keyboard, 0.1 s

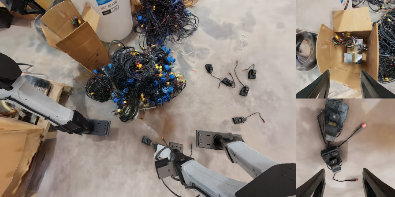R 110 643 -150, 2 100 0, 19 -1 98, 58. L -432 273 433, 15 85 51, 67 29 -68, 49. Camera 738, -4 97 24, 100 4 0

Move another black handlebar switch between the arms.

R> d2 r1 w14 e3 x1
